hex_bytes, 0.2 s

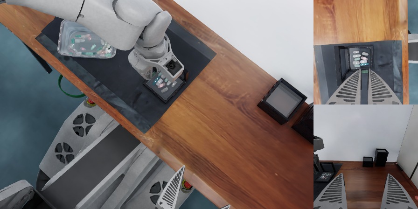R 105 904 37, 62 37 69, 75 -2 -66, 118. L -12 1029 361, 2 100 1, -71 2 -71, 18. Camera 1097, 0 97 25, 100 0 0

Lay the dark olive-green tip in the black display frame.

80080080080080080001D86480581980B7FD7D3D83
